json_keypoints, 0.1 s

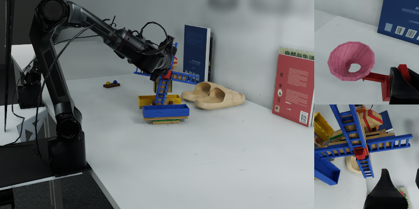R 342 -199 249, 68 72 -15, 34 -13 93, 40. L 583 362 100, 84 30 -46, 36 -93 5, 8. Camera -200 -1169 451, 44 84 -30, 89 -46 1
{"right": {"points": [260.3, -285.1, 266.4, 331.6, -195.0, 220.6, 352.3, -203.1, 276.7]}, "left": {"points": [482.6, 325.7, 155.1, 588.2, 348.5, 101.2, 578.1, 374.6, 99.7]}}

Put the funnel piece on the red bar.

{"right": {"points": [260.3, -285.1, 266.4, 331.7, -195.0, 221.0, 352.2, -203.0, 276.4]}, "left": {"points": [484.8, 294.3, 204.8, 596.8, 307.3, 162.4, 591.9, 326.6, 160.1]}}
